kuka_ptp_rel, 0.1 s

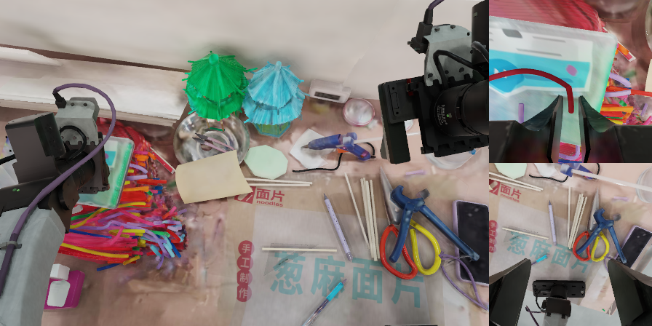R joints -10 87 110 -86 -6 -10, 282 -271 302, 45 2 -89, 1 -100 -2, 87. L joints 2 94 68 -23 10 12, 420 223 126, 65 -15 -75, -23 -97 -1, 17. Camera 86 17 798, 40 -8 -91, -20 -98 0

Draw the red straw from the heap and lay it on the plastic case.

R: PTP_REL {A1 1.24, A2 -0.42, A3 -3.42, A4 3.24, A5 0.74, A6 0.64}
R: GRIP(72.9)
L: PTP_REL {A1 0.09, A2 -0.89, A3 1.37, A4 -2.51, A5 0.06, A6 0.08}
L: GRIP(17.6)
